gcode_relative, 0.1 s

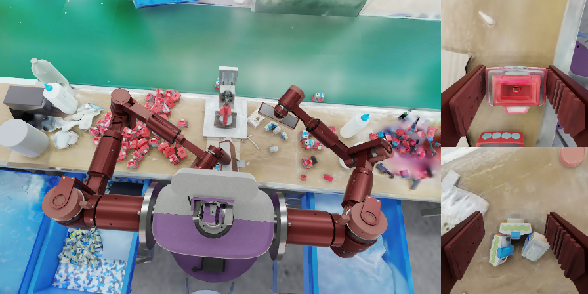R 484 -239 58, 34 -14 -93, -40 -92 0, 52. L 241 -70 35, 5 -29 -95, -99 -17 0, 47. Camera -41 -13 1148, 32 1 -95, 8 -100 1

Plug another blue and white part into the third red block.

T1 G91 G1 X0.0 Y0.0 Z0.0 A0.0 B0.0 C0.0 S52.0
T2 G91 G1 X-0.5 Y0.1 Z0.7 A0.0 B0.0 C0.0 S34.2
